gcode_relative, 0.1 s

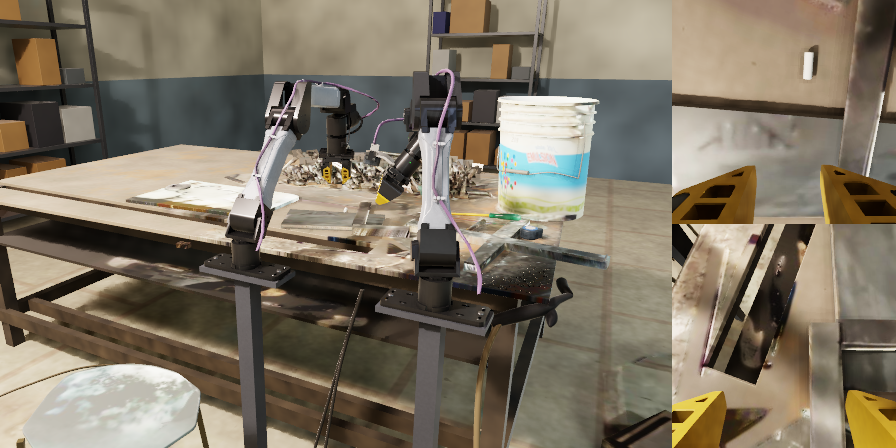R 320 28 120, -21 57 -80, 94 34 0, 65. L 469 230 114, 12 6 -99, 35 -94 -1, 32. Camera -888 -466 454, 85 44 -30, 46 -89 0

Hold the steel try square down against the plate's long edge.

T1 G91 G1 X0.0 Y0.0 Z0.0 A0.0 B0.0 C0.0 S65.9
T2 G91 G1 X0.4 Y0.4 Z-0.1 A0.0 B0.0 C0.0 S32.3
